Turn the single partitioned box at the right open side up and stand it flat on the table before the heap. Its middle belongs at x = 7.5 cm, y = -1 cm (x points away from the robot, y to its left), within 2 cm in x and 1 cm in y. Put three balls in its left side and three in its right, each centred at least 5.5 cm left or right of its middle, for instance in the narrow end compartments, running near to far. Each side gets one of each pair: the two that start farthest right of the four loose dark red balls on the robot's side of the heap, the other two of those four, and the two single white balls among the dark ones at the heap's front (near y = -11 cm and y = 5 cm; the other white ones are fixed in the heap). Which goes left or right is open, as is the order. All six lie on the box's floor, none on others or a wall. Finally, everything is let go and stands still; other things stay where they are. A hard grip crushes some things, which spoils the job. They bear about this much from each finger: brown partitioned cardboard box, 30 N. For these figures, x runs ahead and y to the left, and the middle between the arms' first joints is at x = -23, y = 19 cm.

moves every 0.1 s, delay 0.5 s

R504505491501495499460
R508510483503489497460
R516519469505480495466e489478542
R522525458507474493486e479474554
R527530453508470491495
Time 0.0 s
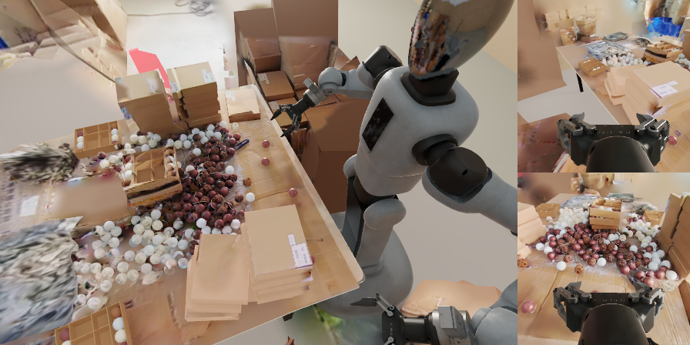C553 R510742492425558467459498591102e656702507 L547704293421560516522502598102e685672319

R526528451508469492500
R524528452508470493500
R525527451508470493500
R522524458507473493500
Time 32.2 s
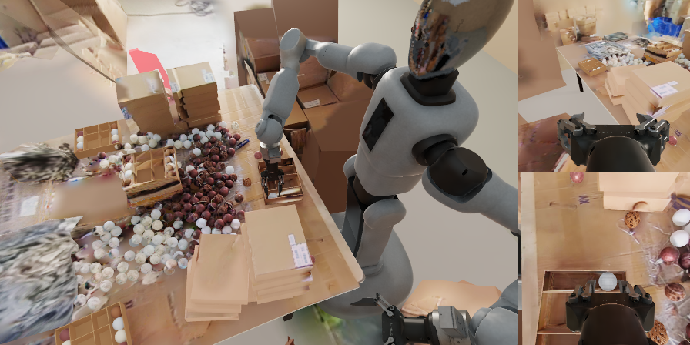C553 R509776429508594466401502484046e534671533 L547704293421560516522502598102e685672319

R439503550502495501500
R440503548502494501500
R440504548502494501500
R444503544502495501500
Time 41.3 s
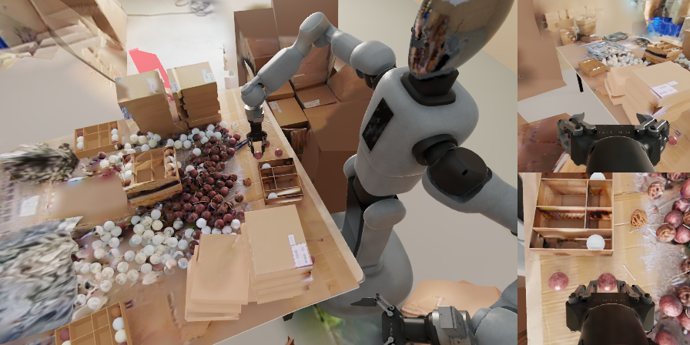C553 R493783486507595469401502483037e557666550 L547704293421560516522502598102e685672319

R505449490
R517462473e517496507
R528479459e513502505
R542493449498499500500
R543496447
R546498446498499499500
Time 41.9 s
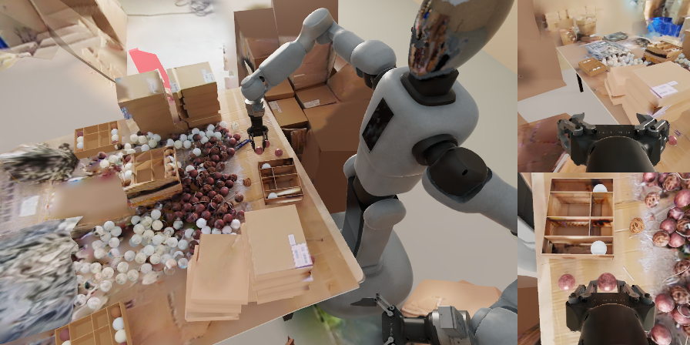C553 R495769485508595469401503483037e560663551 L547704293421560516522502598102e685672319

R546498443498499499500
R542498448
R540498453498498499500
R529499467e483499492
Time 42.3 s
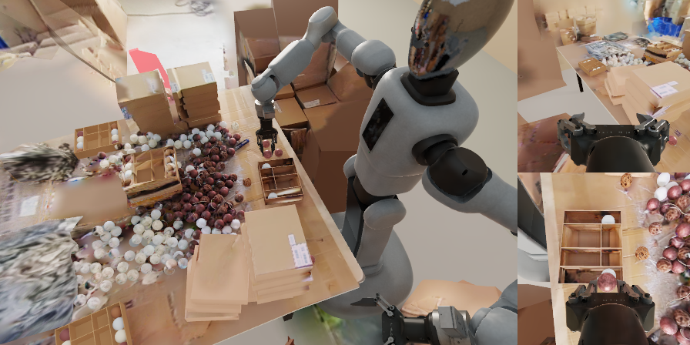C553 R508764467506595468401501485037e562664552 L547704293421560516522502598102e685672319

R521499477e473477490
R506498492e483481494
Re498496499
Re504504502
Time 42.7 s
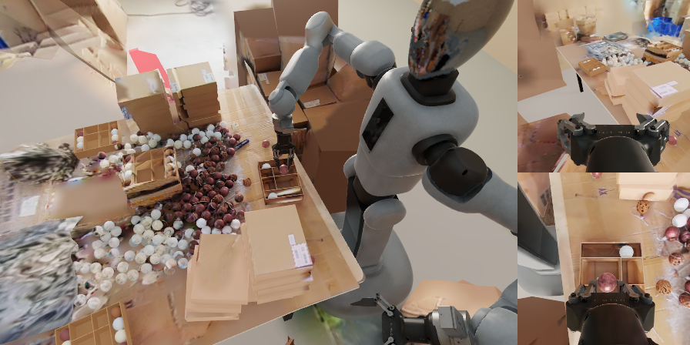C553 R523764447506594467401502485037e557665550 L547704293421560516522502598102e685672319

Re504504502
Re504504502
R502504489
R504508478
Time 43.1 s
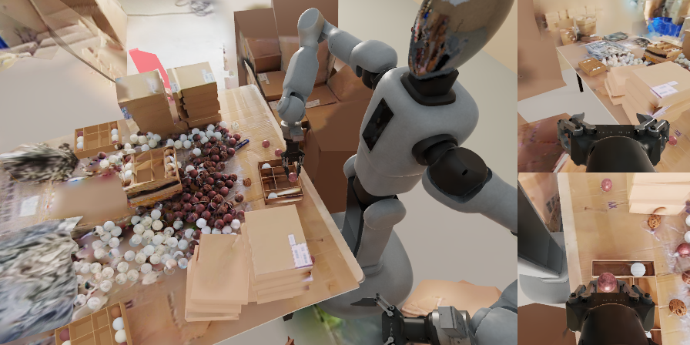C553 R529764441508594466401502484037e549661547 L547704293421560516522502598102e685672319

R504514479
R503520483
R503526491
R502530498
R500528501
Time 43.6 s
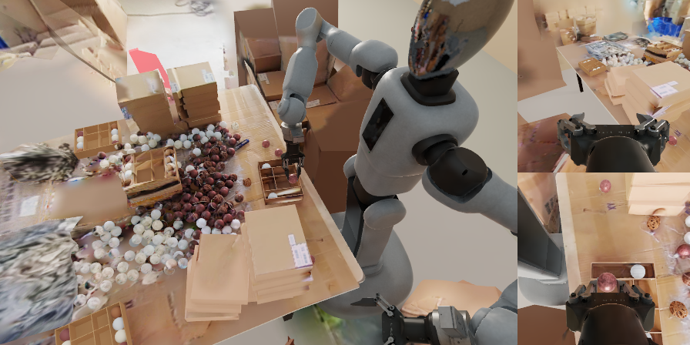C553 R530765436508594465401502485037e545660544 L547704293421560516522502598102e685672319

R501524500
R500514500499500500514e490496491
R500506501500500500509e490490492
R498501502501500500506
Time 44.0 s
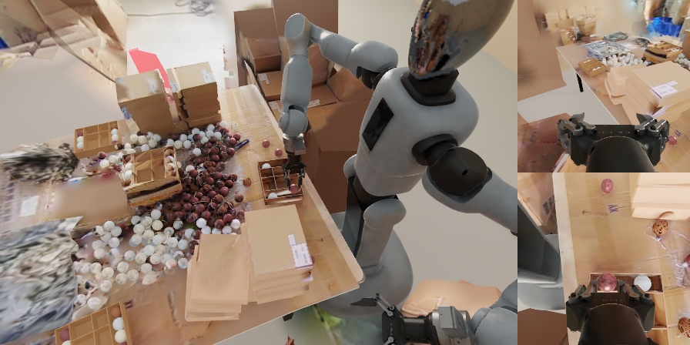C553 R530774432507594466401502484037e536661537 L547704293421560516522502598102e685672319

hold
hold
hold
hold
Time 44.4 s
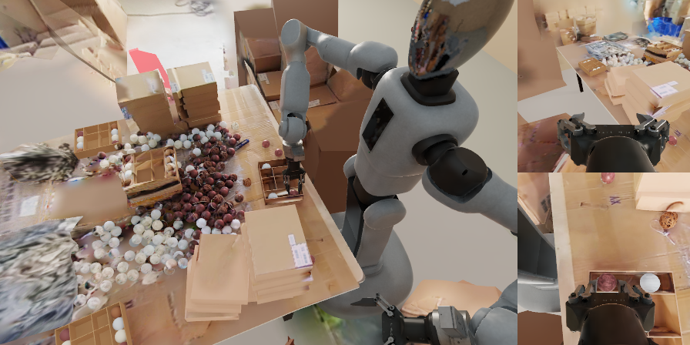C553 R531781432508594466401502484046e533663534 L547704293421560516522502598102e685672319

R500487499
R500473499
R501460489498503501513
R504455480497506501513
R510470457496513501509e473481473
R514489440495518502500e459506455
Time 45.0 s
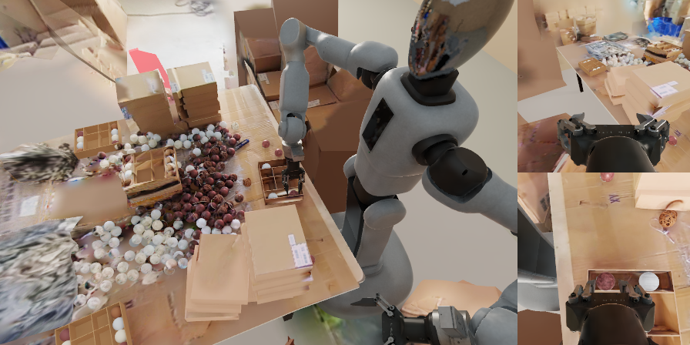C553 R531779432508594466401503484046e532660534 L547704293421560516522502598102e685672319

R522499433495517501500
R525500430494517500500
R523501429494516500500
R522503430494514500500e477546427
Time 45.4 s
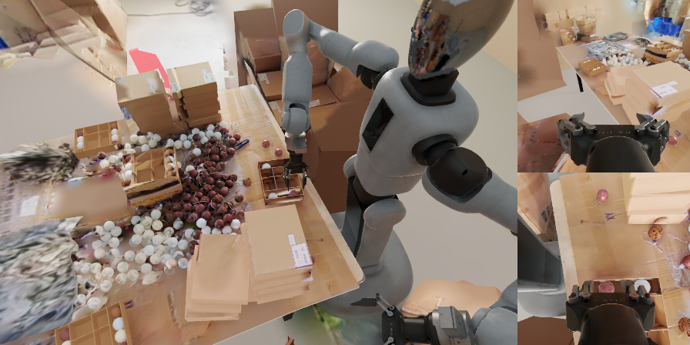C553 R531764423503592462400502497058e530659531 L547704293421560516522502598102e685672319

R518504435494511500500e484535428
R515505441496509501500
R510505458497507501500
R508503470498504500500
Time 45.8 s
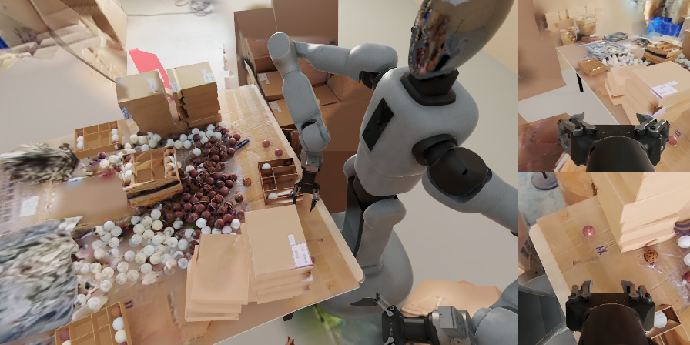C553 R537765397489590457403501525058e517670509 L547704293421560516522502598102e685672319

R502502487
R500500494
R499500500
hold
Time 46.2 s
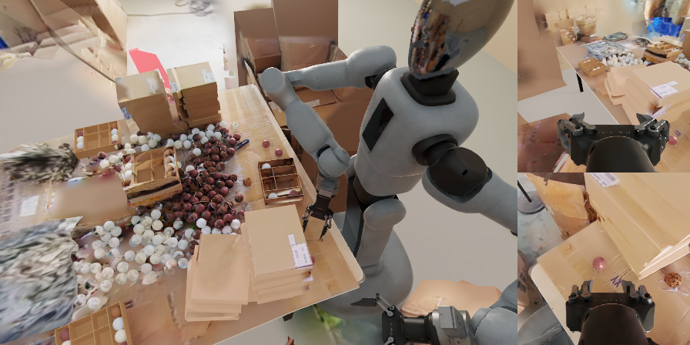C553 R543766374482586453408502538058e512684486 L547704293421560516522502598102e685672319

hold
hold
R497515491
R493530483
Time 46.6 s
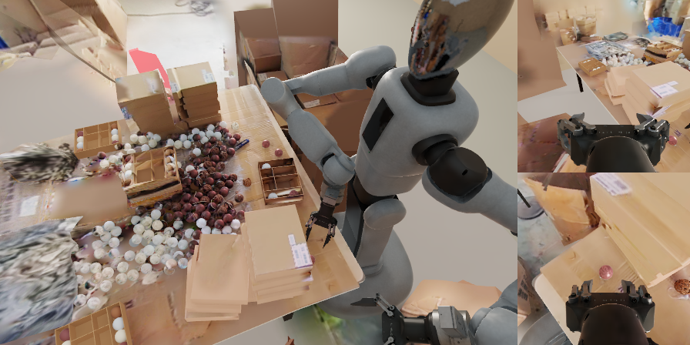C553 R544767371481586453408502540058e512688479 L547704293421560516522502598102e685672319

R491538481
R490538481
R493526488e508516492
R495514495e506511498
R499505498500501500472
R498501499500500500472
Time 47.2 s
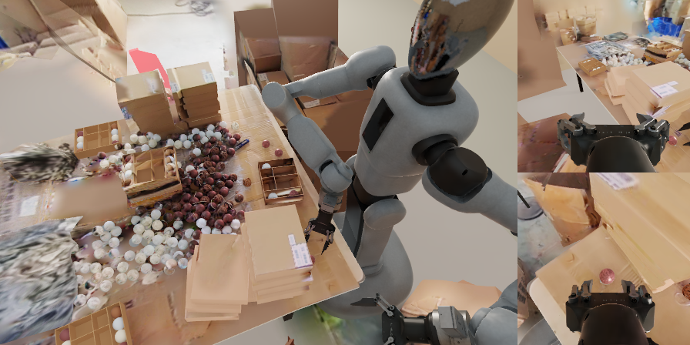C553 R542776365481586453408502540058e514691476 L547704293421560516522502598102e685672319

R500500499499500500481
R499500499500500500494
R499500501500500500494
R499500501500500500494
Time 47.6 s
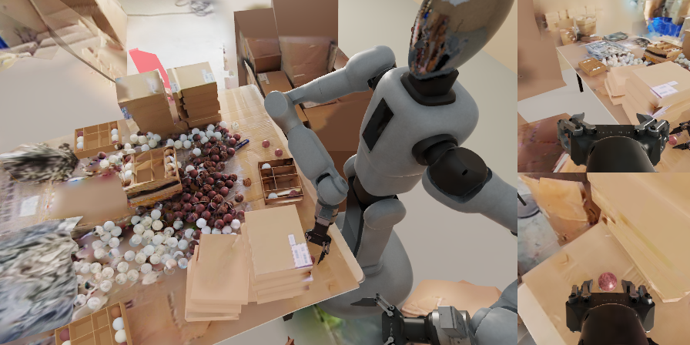C553 R540783362481586453409502541050e516696473 L547704293421560516522502598102e685672319

R500489506500500501504
R502478512
R503464524500498500500
R502457535500496499500
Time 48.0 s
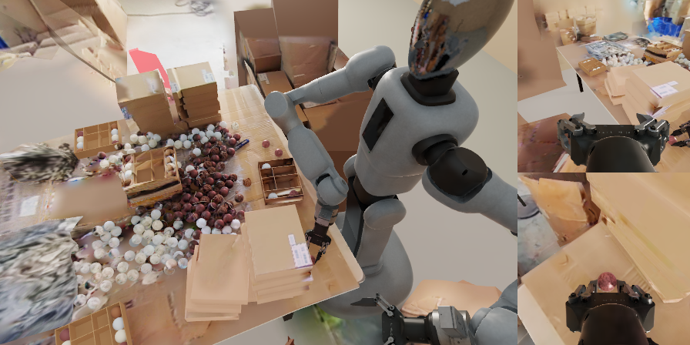C553 R540783361481586453409502540036e516696474 L547704293421560516522502598102e685672319

R496466549502492499500
R492478559503488499500
R484487565505486500500e502440562
R483490566506486500500e508436558
